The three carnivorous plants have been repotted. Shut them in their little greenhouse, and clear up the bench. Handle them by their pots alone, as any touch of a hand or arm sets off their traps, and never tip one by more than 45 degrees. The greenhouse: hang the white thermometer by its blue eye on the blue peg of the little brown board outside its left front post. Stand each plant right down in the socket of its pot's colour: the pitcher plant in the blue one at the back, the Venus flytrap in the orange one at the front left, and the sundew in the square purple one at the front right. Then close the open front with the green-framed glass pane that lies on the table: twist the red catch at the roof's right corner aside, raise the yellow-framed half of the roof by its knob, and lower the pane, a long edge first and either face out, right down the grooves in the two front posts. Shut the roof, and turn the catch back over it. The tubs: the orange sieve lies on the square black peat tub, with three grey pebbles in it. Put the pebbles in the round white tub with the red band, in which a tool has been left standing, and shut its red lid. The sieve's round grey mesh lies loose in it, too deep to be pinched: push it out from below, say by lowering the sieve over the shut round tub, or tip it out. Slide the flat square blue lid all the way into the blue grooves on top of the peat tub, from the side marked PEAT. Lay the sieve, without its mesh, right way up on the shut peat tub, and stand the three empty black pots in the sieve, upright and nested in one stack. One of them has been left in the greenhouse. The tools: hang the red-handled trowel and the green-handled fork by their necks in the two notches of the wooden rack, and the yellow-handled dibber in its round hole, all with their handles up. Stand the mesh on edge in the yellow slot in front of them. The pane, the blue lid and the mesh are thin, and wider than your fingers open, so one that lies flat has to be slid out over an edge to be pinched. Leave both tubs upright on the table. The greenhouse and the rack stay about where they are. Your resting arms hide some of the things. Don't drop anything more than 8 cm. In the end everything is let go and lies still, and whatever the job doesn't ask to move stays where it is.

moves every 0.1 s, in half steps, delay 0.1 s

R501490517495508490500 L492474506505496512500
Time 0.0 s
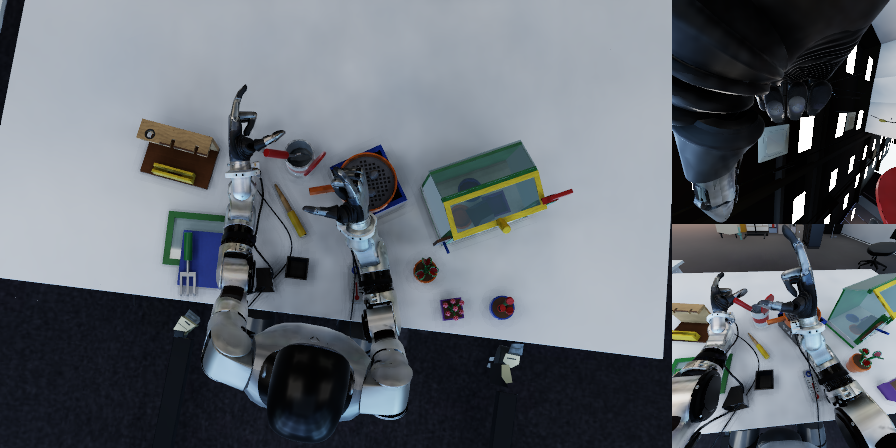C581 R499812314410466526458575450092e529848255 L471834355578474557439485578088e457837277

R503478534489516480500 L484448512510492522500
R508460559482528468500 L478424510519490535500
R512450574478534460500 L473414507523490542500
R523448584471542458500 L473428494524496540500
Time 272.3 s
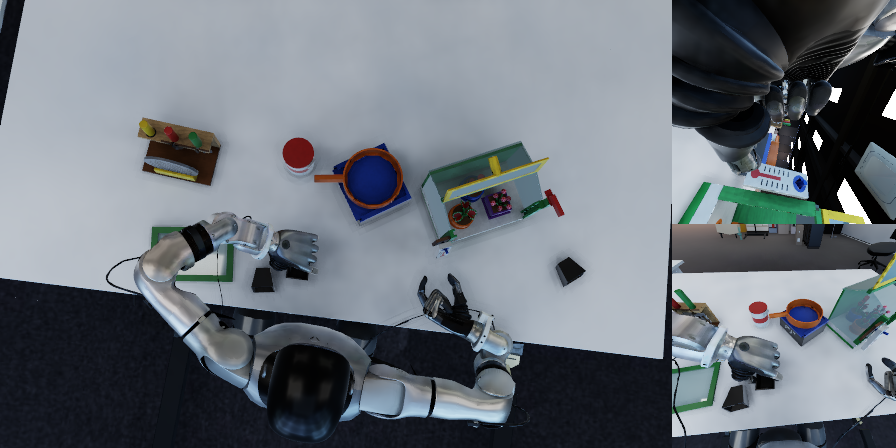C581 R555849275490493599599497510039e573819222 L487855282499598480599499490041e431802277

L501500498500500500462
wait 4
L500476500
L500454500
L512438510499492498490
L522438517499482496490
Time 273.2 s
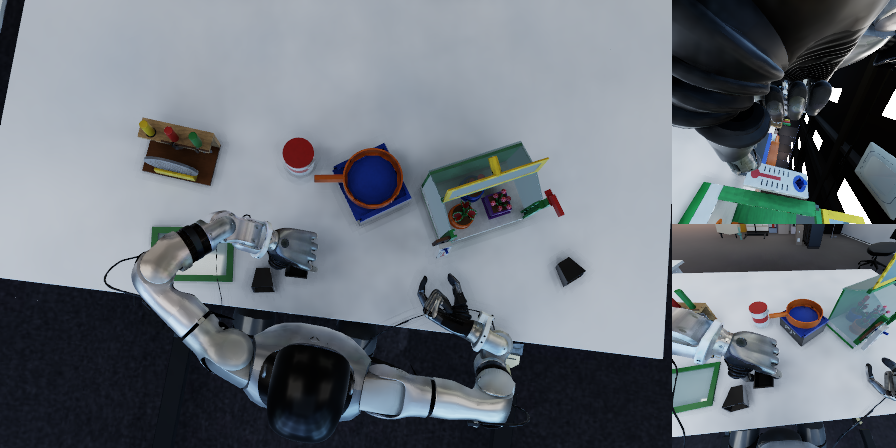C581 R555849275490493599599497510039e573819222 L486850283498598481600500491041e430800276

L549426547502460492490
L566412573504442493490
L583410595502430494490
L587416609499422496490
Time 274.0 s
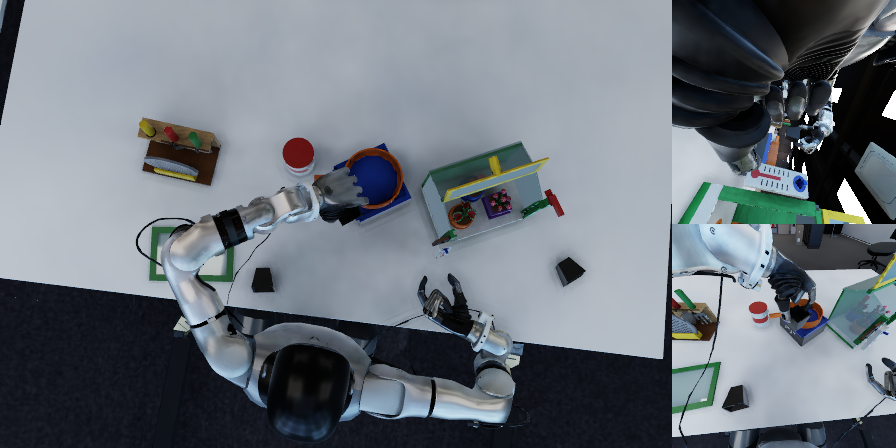C581 R555849275490493599599497510039e573819222 L512829309511598484584500555041e447792283

L555500591501438496490
L539504582504442495490
L519512556506462493490
L509522532507478496490
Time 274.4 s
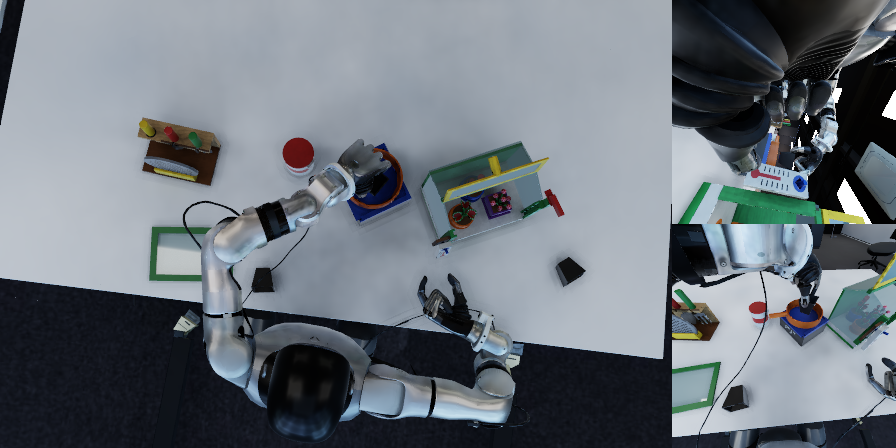C581 R555849275490493599599497510039e573819222 L523831321516598486561502580041e462794287

L498526522507490498490
L500530515506496500490
L500526513506498500490
L500522513508498500490
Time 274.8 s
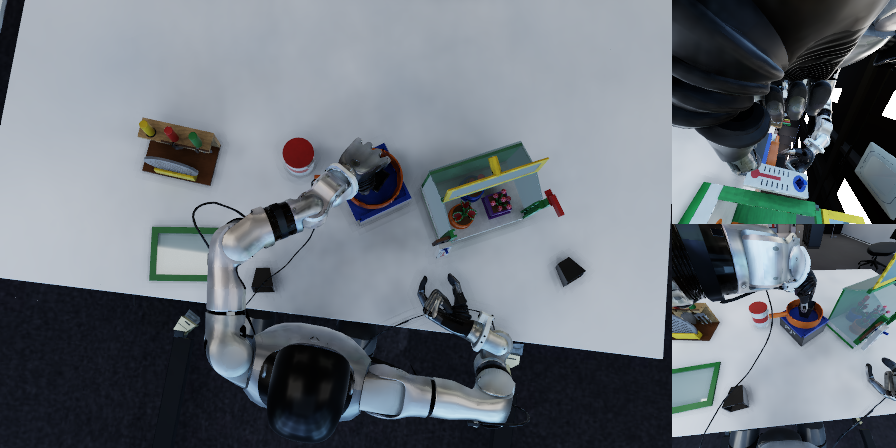C581 R555849275490493599599497510039e573819222 L523838324518597486555502584041e465798287

L500508513509500498490
L499500510508500500490
L498498508504500501520
L496498507504498501520
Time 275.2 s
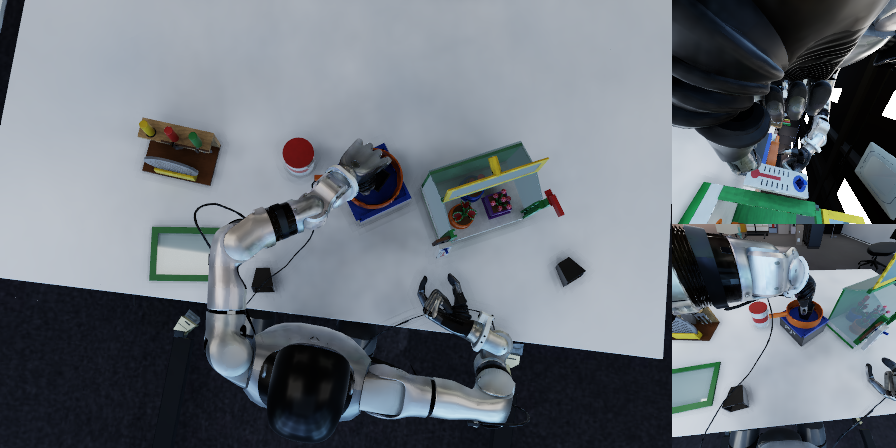C581 R555849275490493599599497510039e573819222 L524840324520597488555499584041e465800288

L498498508504500501517
L500494508506500502505
L500492506
L501494504
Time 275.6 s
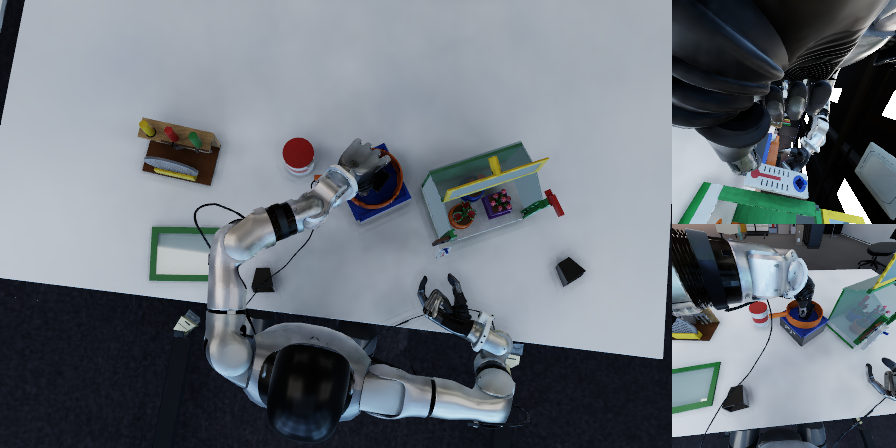C581 R555849275490493599599497510039e573819222 L523841325519598489554499584053e465800288

L501494502
L501496502
hold
hold
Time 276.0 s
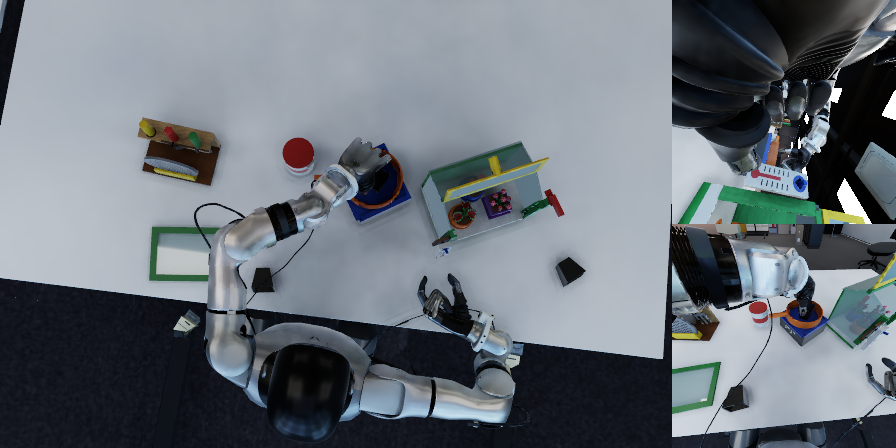C581 R555849275490493599599497510039e573819222 L523840325518598490555498584053e465799287

hold
hold
R514496502500514513500 L498480499
R529490506502526523500 L498460499
R547482511507544542500 L494450498496500499500
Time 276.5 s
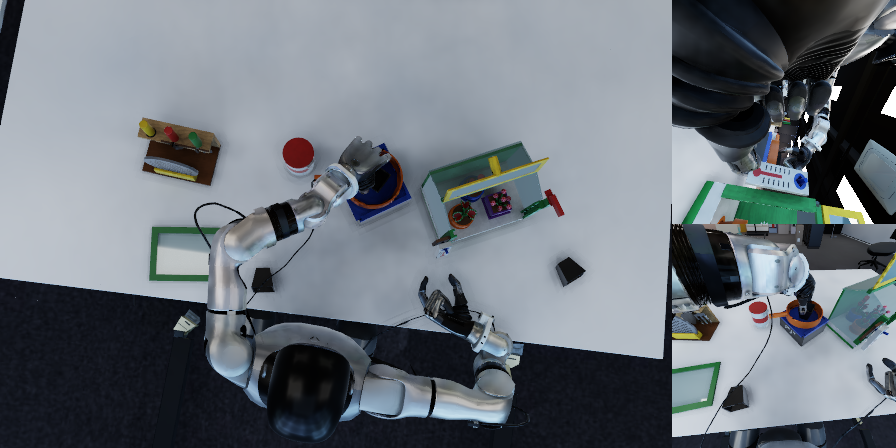C581 R557849275494494600600501506039e573819222 L523838326518598491554498584053e465798287

R556476516510554553500 L493450494492502498500
R562476516509560561500 L460452486478506496500
R563476514509560563500 L431454480466510494500
R563480514506558564505e493516475 L393464467454514495500
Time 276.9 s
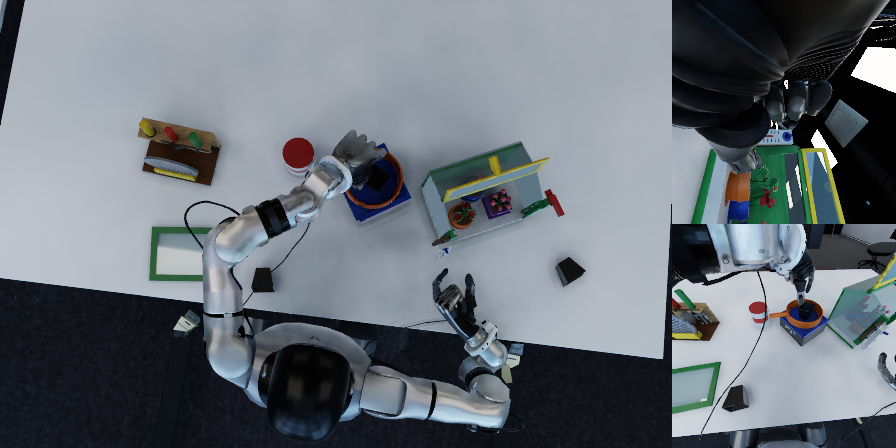C581 R565846277528494596592530475039e572822219 L518829326518597485555503584053e460794286

R561482513506556564505e492514477 L383478445445520496500
R556482514508554567507 L367490442446518499500
R556476516512552566506 L369496441451516498500
R556486508509550569507 L383500445461514499500
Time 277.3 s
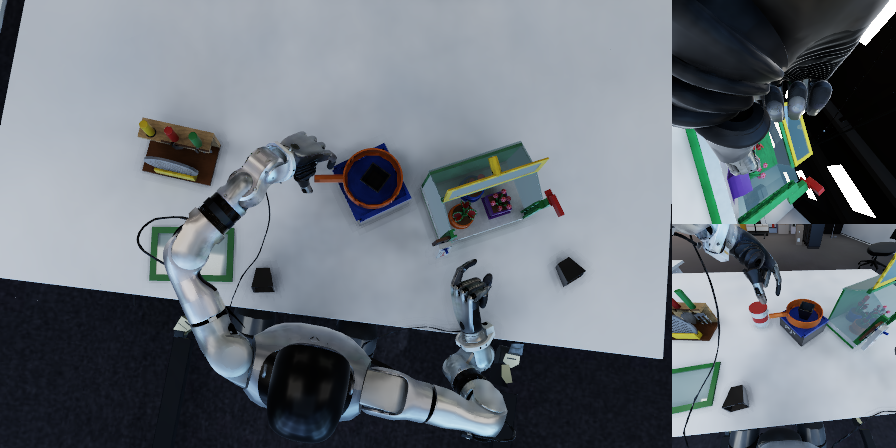C581 R576844279560509580560561448042e571824216 L494825320517588456559526576053e444792283

R557490506507550571506 L396500449469512499500
R555492505506548573507 L416498461477510500500
R553492505508546573506 L430498469482506499500
R553492505510542574507 L450496477488504499500
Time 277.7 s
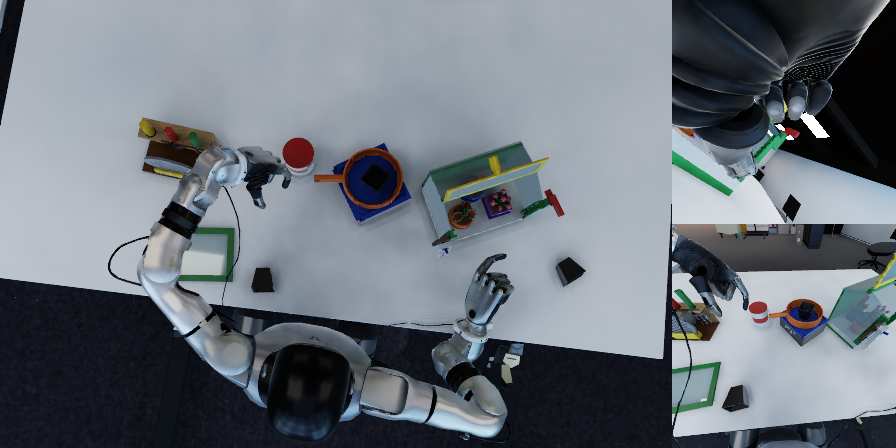C581 R586843280572536559511578439049e571824216 L474826312512580441561541568053e434794277

R555490505512540574505 L465496484492504498500
R555492505514536575507 L484498489495502496500
R555494505516534575506 L493498494
R557494504515530577506 L501498496
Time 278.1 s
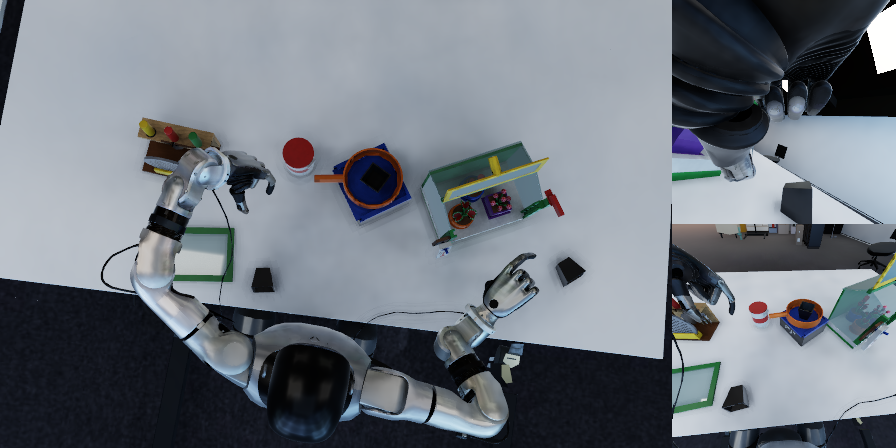C581 R596844280563565543460574446055e571822217 L468825310511578438562544565053e431794275

R562494503517526578505 L503500497
R568494501516520580500 L503500497
R570494502518516580500 L503500497
R571492500516506573500e502482499
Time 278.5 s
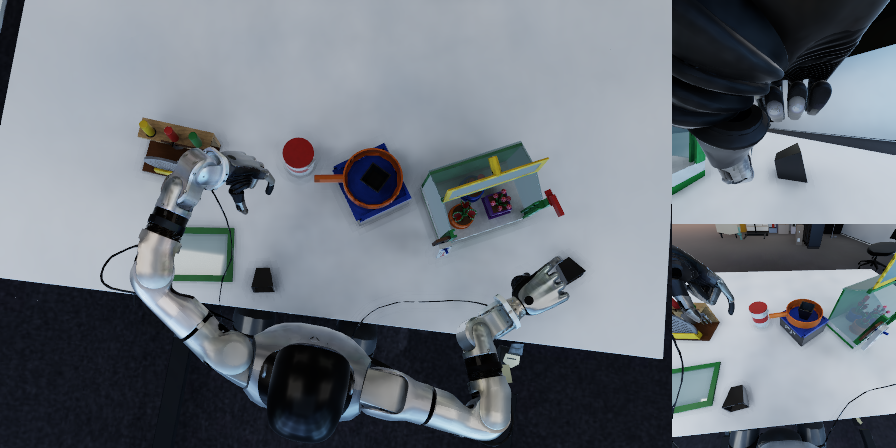C581 R606846279532587538421547460058e572820216 L468825310512577437562543565053e431794275

R570496497511498568500e504486507
R562498493503488553500
R555496491498482541500
R539504488492480527500
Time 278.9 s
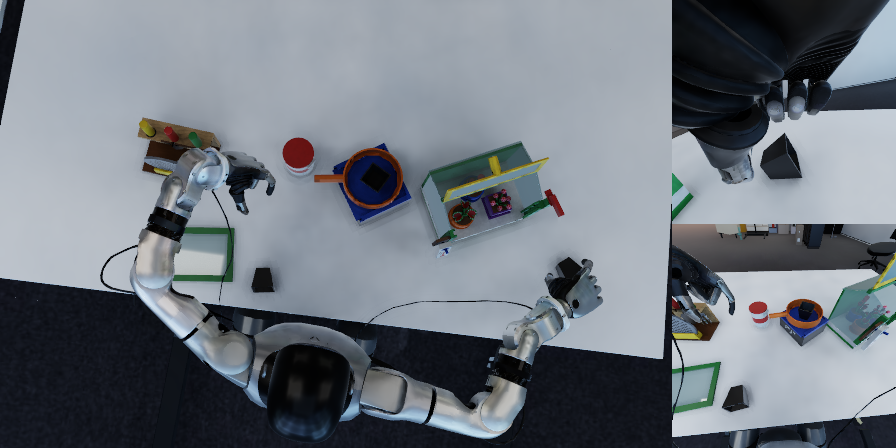C581 R618846279495590542409514461058e573817218 L468825310513577437563543565053e431794275

R531506486491480518500
R523508486490484507500
R516510488490488505500
R510508488491492504500
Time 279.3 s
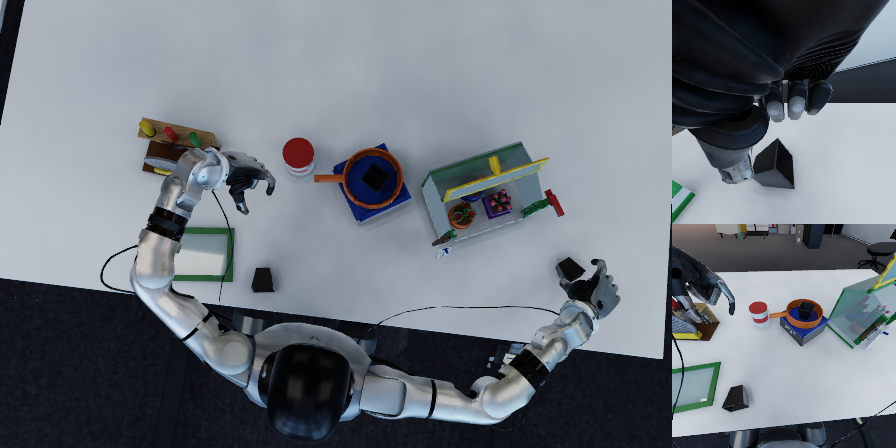C581 R623847278480590538413501451058e573817223 L468825310513577437563543565053e431794275

R506504493493494502500
R506502495496496499500
hold
hold
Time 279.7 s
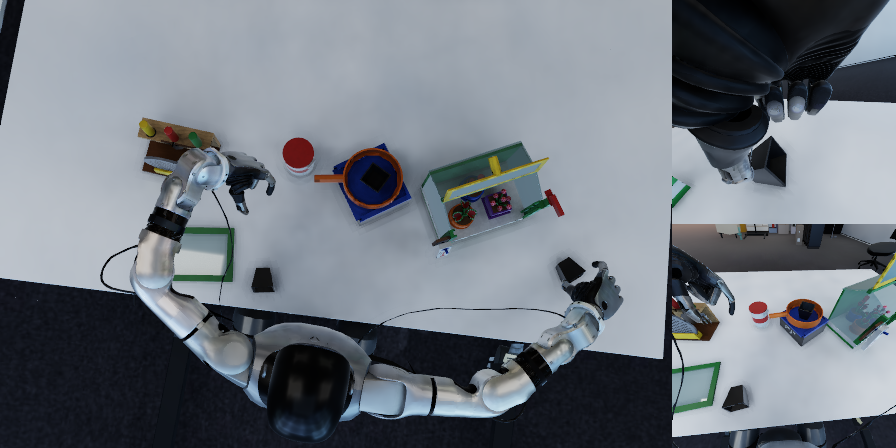C581 R624848277477591535414498448058e573817226 L468825310513577437563543565053e431794275

R499496502
R499494502
R499494502
R501494502
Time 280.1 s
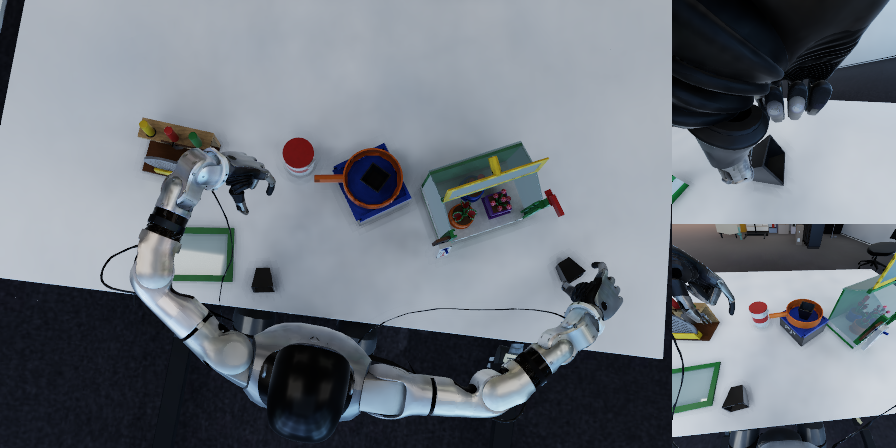C581 R624848276477591534415498448058e573817226 L468825310513577437563543565053e431794275

R502496501
hold
hold
hold
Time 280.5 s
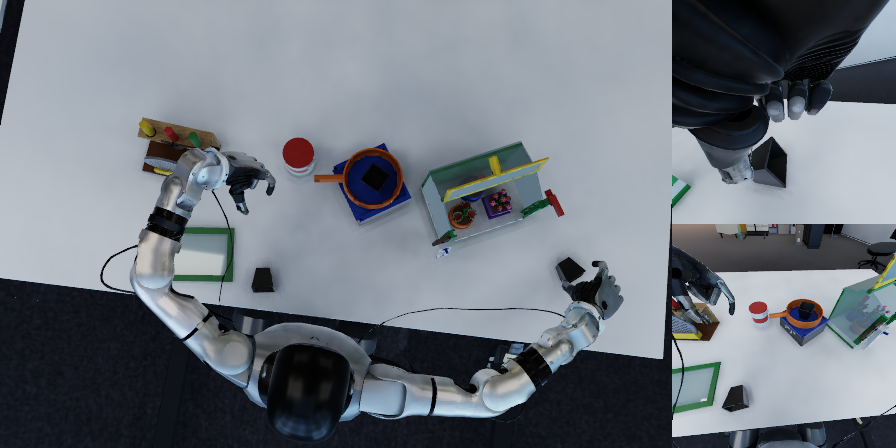C581 R624848277477591534415499448058e573817226 L468825310513577437563543565053e431794275

R500514500
R500528500500498500500
R499542502
R499546504498496501500
R497540503
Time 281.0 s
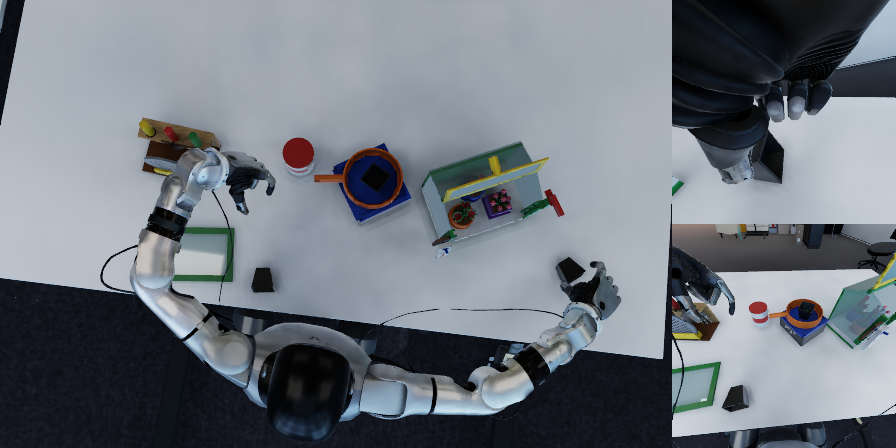C581 R624852277477591535415499447058e573819227 L468825310513577437563543565053e431794275

R498536499
R498524499
R498514501
R498506501498498499460
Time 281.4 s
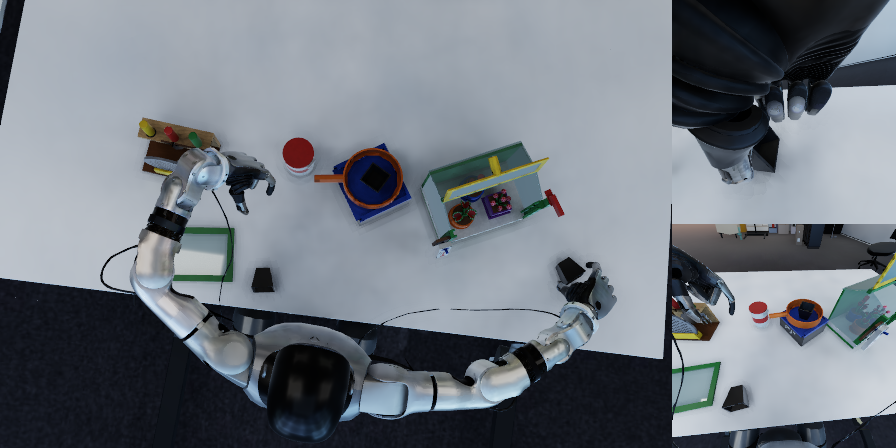C581 R624857277477591534415499447058e573821230 L468825310513577437563543565053e431794275

R495506503500498500460
R495506503500498500462
R495506503499498502463
R496506501498498501463
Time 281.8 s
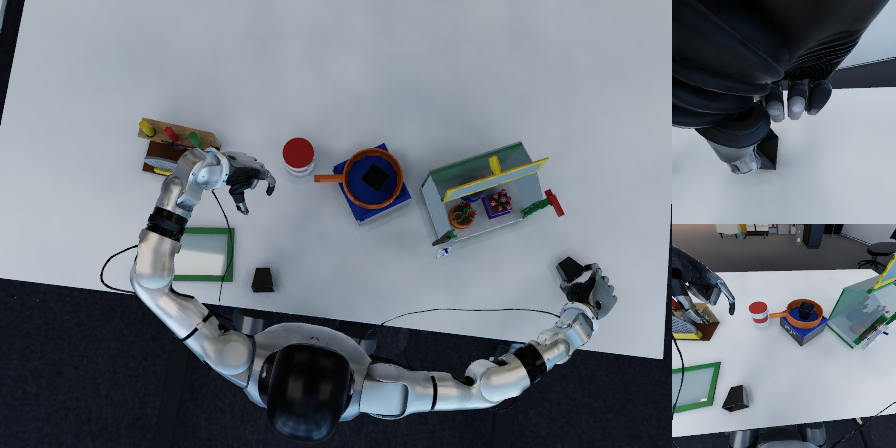C581 R624856277478591534416500446041e573821230 L468825310513577437563543565053e431794275

R496506499498498501463
R496506501
R496504501
R496504499
R498504499
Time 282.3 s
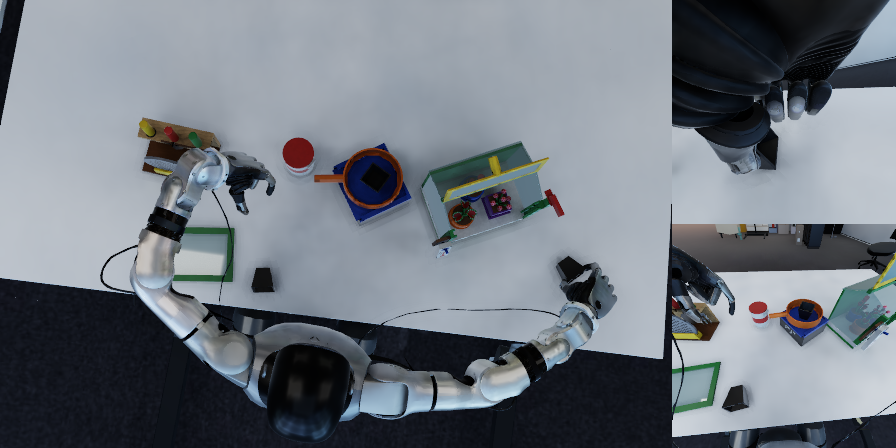C581 R624856277478591534416500446041e573821230 L468825310513577437563543565053e431794275

R498504499
R498504499
R498504499
hold
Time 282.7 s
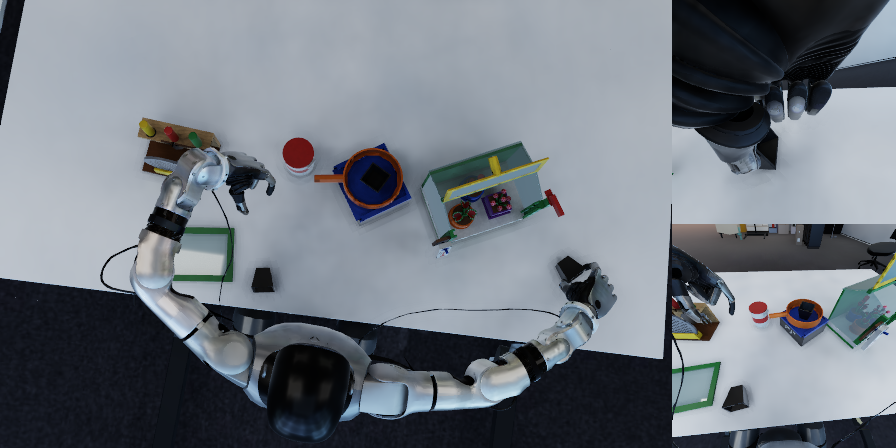C581 R624856278478591534416500445041e573821230 L468825310513577437563543565053e431794275

R500482500 L492480500505500497500
R500460500 L484460497510500495500
R493440504499490498490 L480450496510498493500
R488424513504482495490 L483452495510498493500
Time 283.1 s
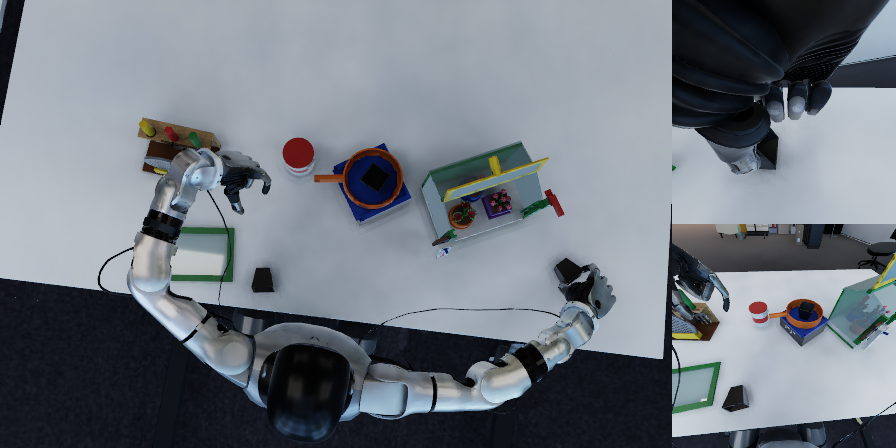C581 R623855276475592529417496444041e573820229 L466821310514578440563540567053e430793274

R466406525501458488490 L489464495506500495500
R447394531498438485490 L493472496
R430380532500424479490 L499484498
R422388525497422476490 L498490501
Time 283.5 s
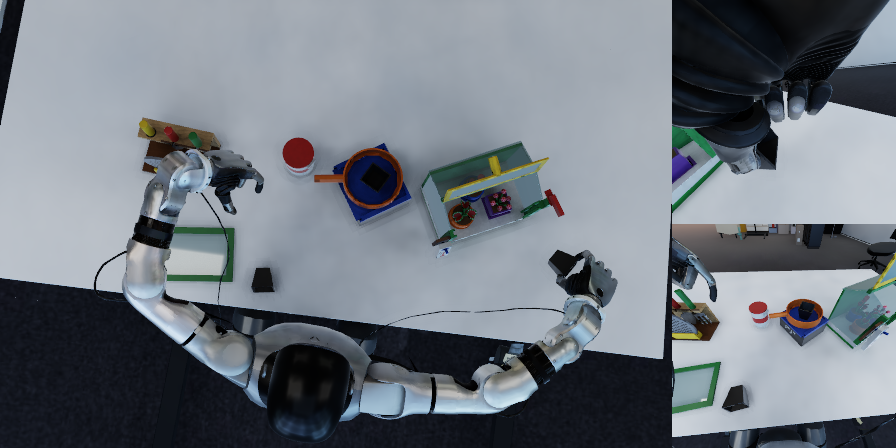C581 R616840281472594521435498424041e574814228 L464816309516580442564537568053e429791272

R414390517498422470490 L499496502
R404388516503422470490
R396392514508424467490
R387390517514424467490
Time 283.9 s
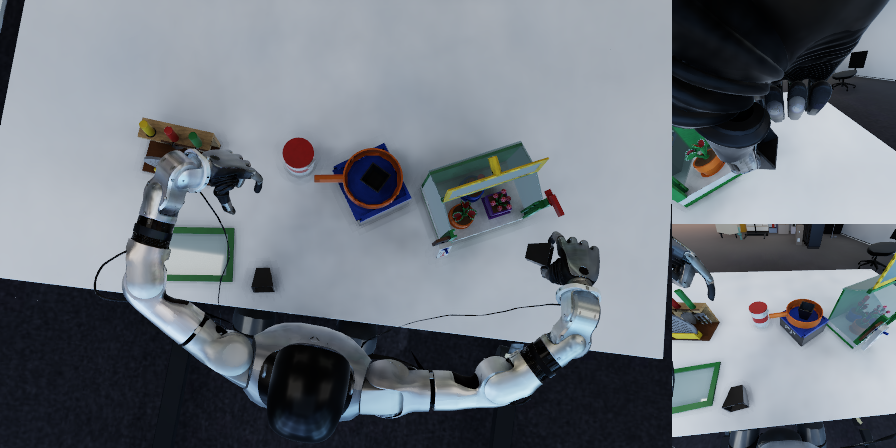C581 R600823285480598506477502403041e574808231 L464815309516580442563537568053e429791272

R378394517521428464490
R373398515525430464490
R363414519530434461490
R358418521535436458490
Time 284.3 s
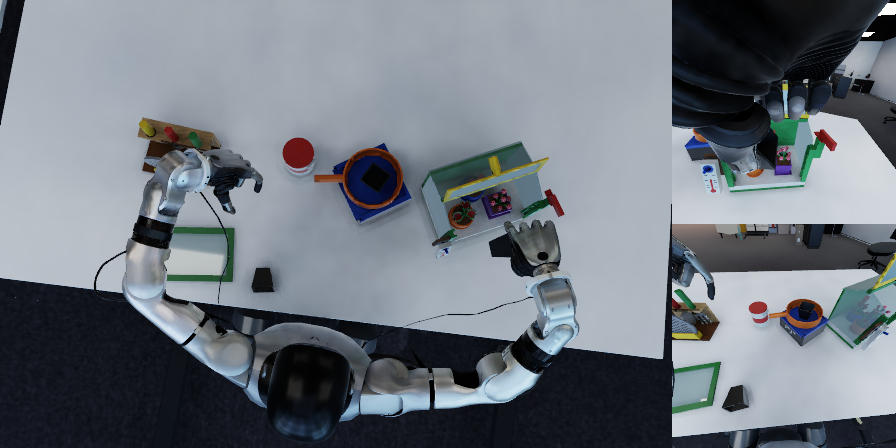C581 R580807288498600509522509403041e573805232 L464815309516580442564536568053e429791272

R357442527538442455490e497488510
R357458533541448453490e496490522
R371492542539460453490
R377510552539464453490
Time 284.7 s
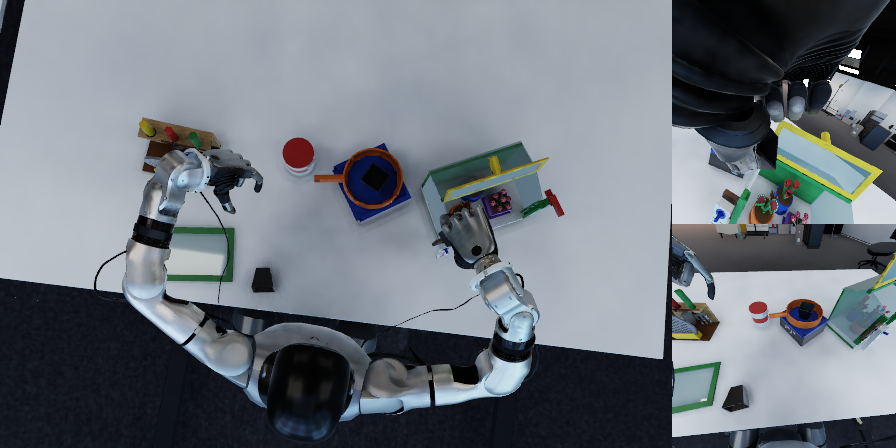C581 R555800293518593531557516419041e573804236 L464815309516580442564536568053e429791272

R393532560539472453490
R403542570541476453490
R422554575537482459490
R436560577534484462490
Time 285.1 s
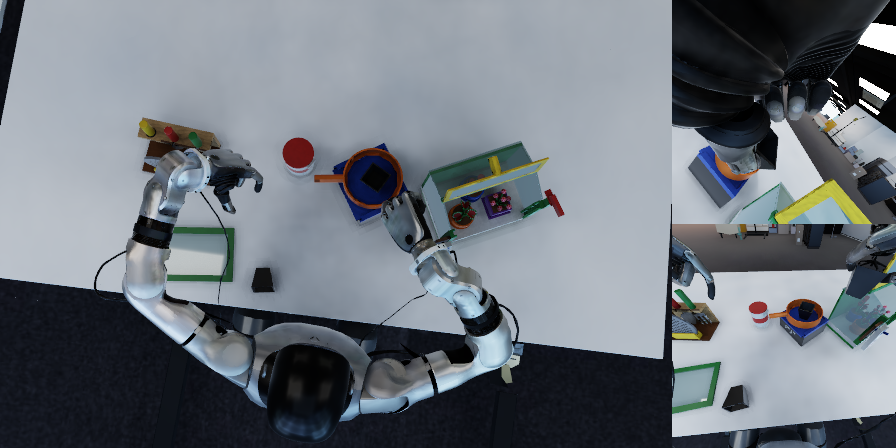C581 R535809304533579552576511436041e570809246 L464815309516580442564536568053e429791272

R454558572528490469490
R464552567523492471490
R477540558519494478490
R487532550515498484490
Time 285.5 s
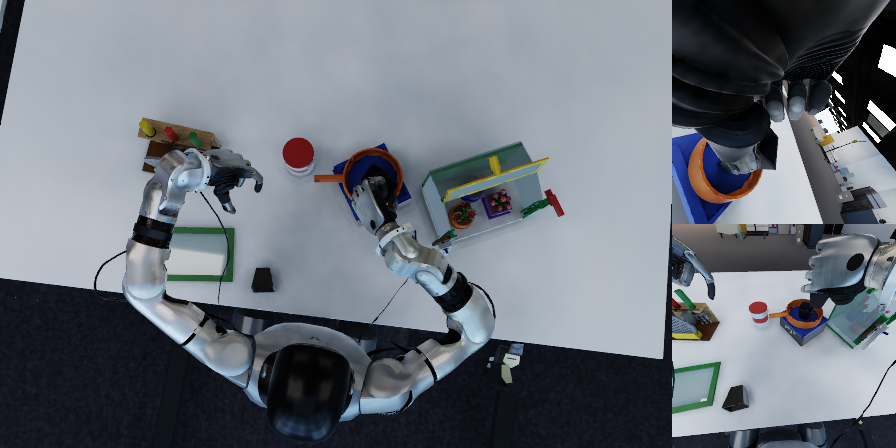C581 R525822315541565564583503444041e565817255 L464815309516580442564536568053e429791272

R493518540514498489490
R493508531512498493490
R500494521509500496490
R500490513506500500490
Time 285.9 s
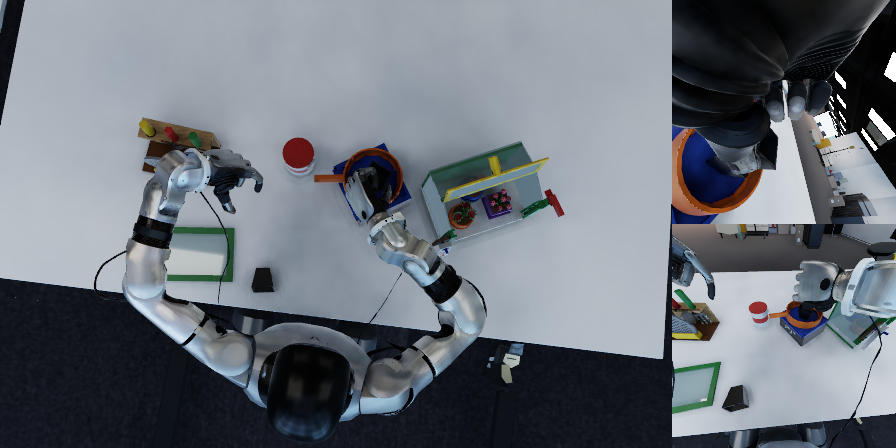C581 R524829321545559567584499445041e562820258 L464815309516580442564536568053e429791272

R500482506506500502490
R498478506508500502490
R498478506508498502490
R498478506508498502490
R498480506506498502490
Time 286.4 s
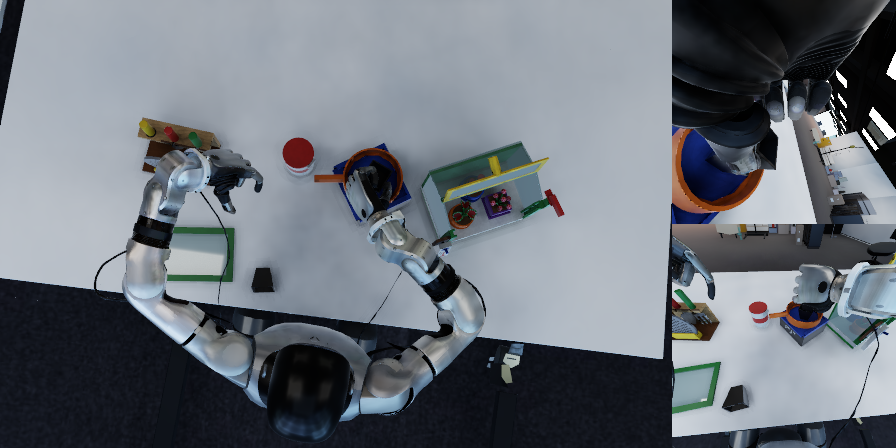C581 R524830321545559567584498445041e561820258 L464815309516580442564536568053e429791272

R501486504
R501492502
hold
hold
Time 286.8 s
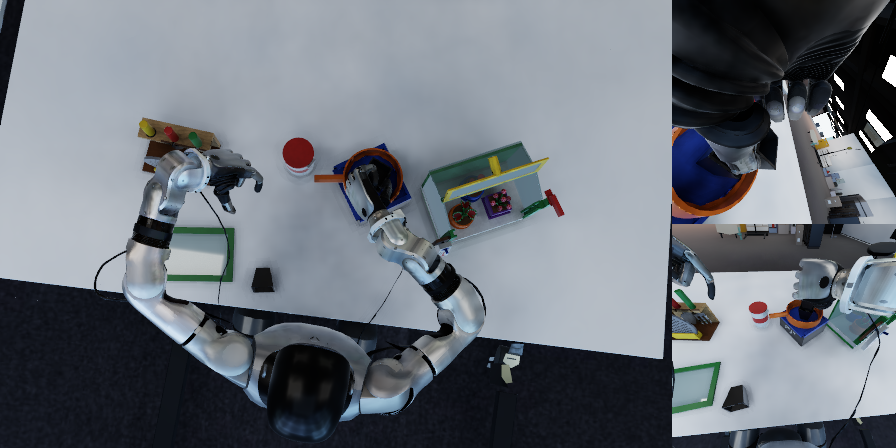C581 R524828322545558568584500445041e561820258 L464815309516580442564536568053e429791272

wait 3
R500510500502502501490
R500520500
R498528499503502503490
R494530498503502503490
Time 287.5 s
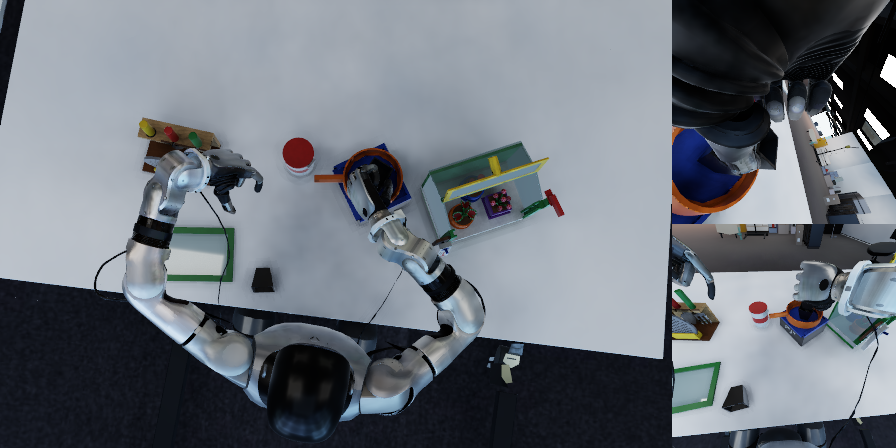C581 R524829322545557568583501444041e561821258 L464815309516580442564536568053e429791272

R494530498
R494524498504500501490
R497516497
R497508497
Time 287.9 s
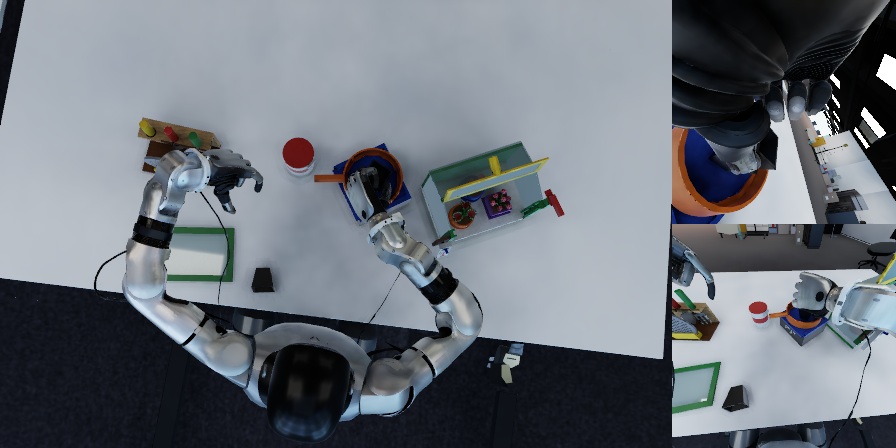C581 R524834322546557568582503443041e561824257 L464815309516580442564536568053e429791272

R495504496502500501518
R497504497500500500518
R497504497500500500516
R496506499500498500505
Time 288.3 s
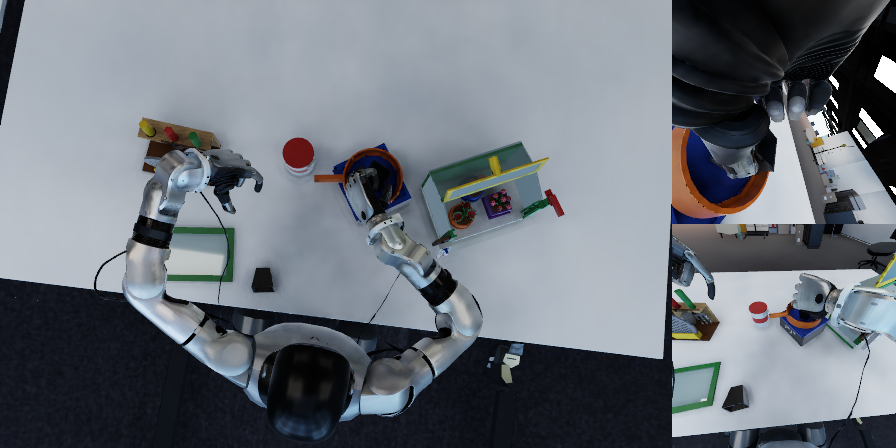C581 R524834322545556569582503443049e561825256 L464815309516580442564536568053e429791272

R498504499
hold
hold
hold
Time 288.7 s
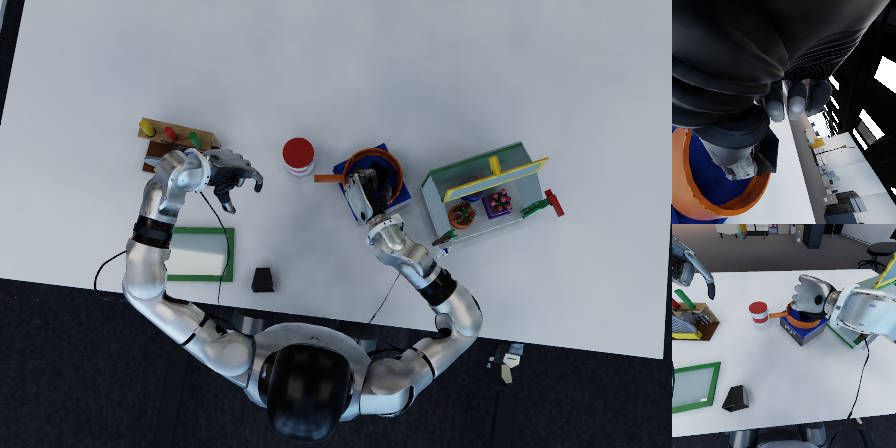C581 R524835322545556569583504444050e561825256 L464815309516580442564536568053e429791272

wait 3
R497482495
R495464490
R490452485
R490450485498498501500
R474464469490484505500
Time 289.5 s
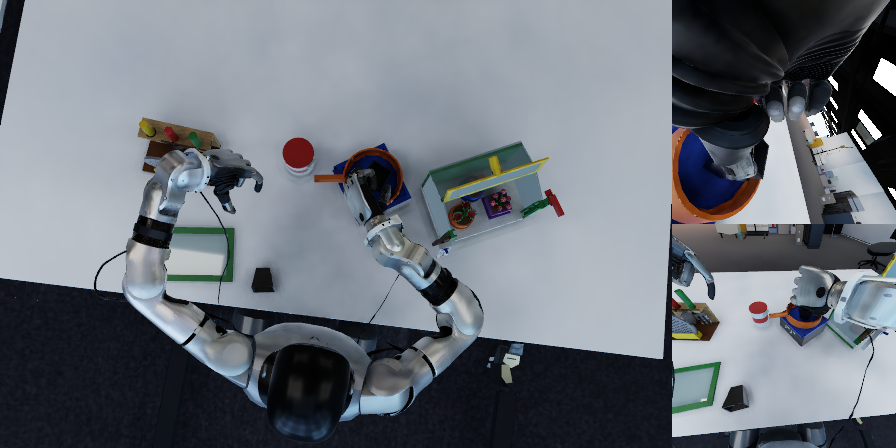C581 R523829320545556570582503444050e561823257 L464815309516580442564536568053e429791272

R458476452483472508500
R430494425471458508505
R408502409462450510505
R395518396454450507506
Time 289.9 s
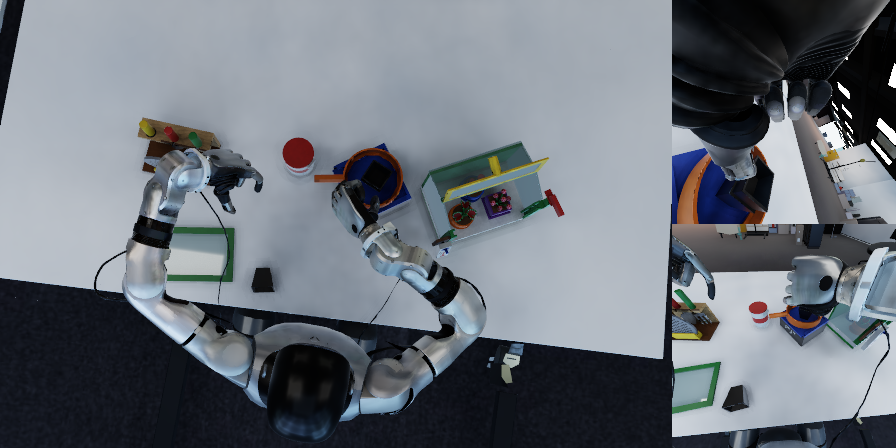C581 R514825312531565570591501458052e561819259 L464815309516580442564536568053e429791272

R391530393450452506505
R393544394449458504506
R399550398449464504505
R405554404449470502500
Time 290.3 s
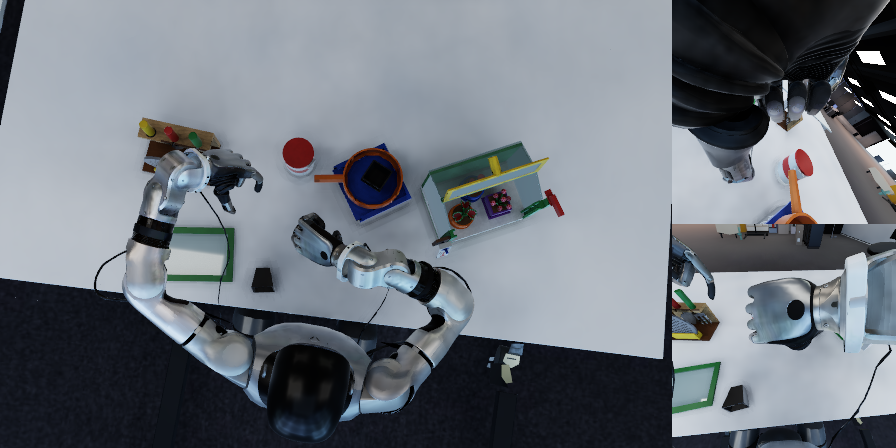C581 R495829294510583555599498485057e555819264 L464815309516580442564536568053e429791272

R410558409450476500500e442520529
R421558421456482500500
R432558434461488499500
R446552449469492499500
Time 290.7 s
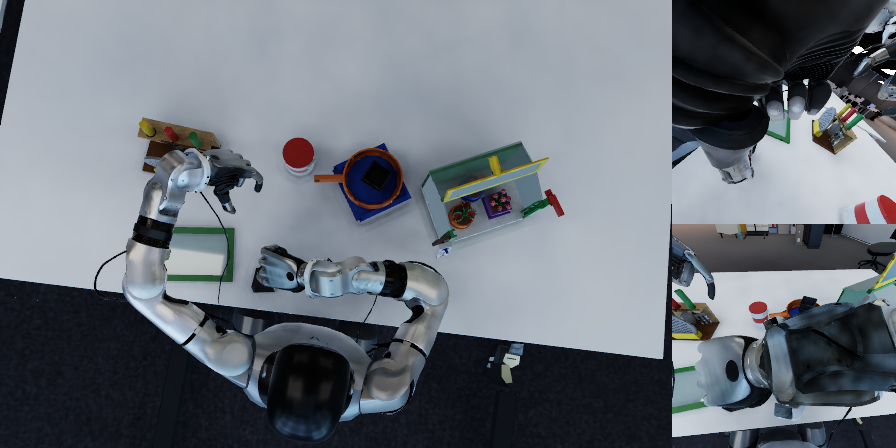C581 R479838279501595532600499501058e545824269 L464815309516580442564536568053e429791272

R455548462475496499500
R470538475484500499500
R478530483487502500500
R490518493494502500500
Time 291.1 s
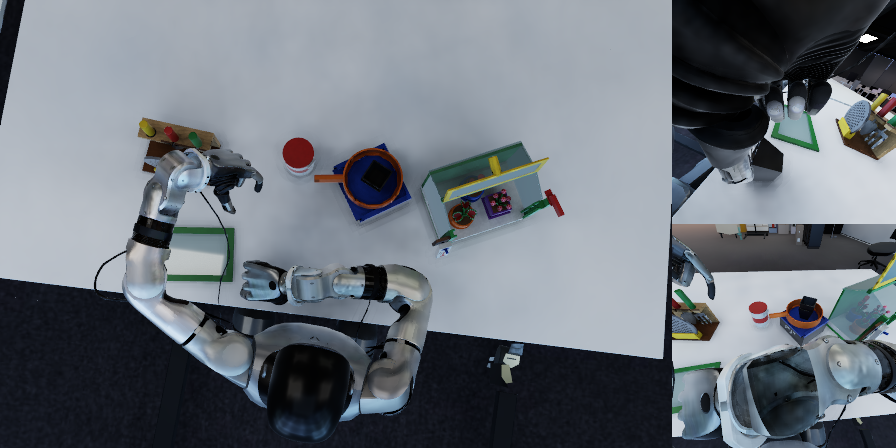C581 R472845273500598518600499504058e539828269 L464815309516580442564536568053e429791272

R495510496
R499504498
R499502498
hold
